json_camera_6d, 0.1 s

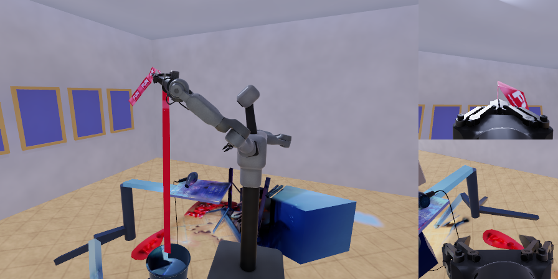R 142 107 2149, -81 58 4, -10 -21 97, 89. L -317 -365 1211, -62 -47 62, 75 -13 65, 2. Camera 738, 0 -98 -21
{"right": {"position": [0.142, 0.107, 2.149], "rotation": [-0.571, -0.788, -0.232, -0.103, -0.211, 0.972], "gripper": 0.089}, "left": {"position": [-0.317, -0.365, 1.211], "rotation": [0.222, -0.871, -0.439, 0.751, -0.135, 0.647], "gripper": 0.002}}

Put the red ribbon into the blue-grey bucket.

{"right": {"position": [0.142, 0.107, 2.149], "rotation": [-0.571, -0.788, -0.232, -0.103, -0.211, 0.972], "gripper": 0.089}, "left": {"position": [-0.317, -0.326, 1.219], "rotation": [0.210, -0.894, -0.396, 0.703, -0.143, 0.697], "gripper": 0.000}}
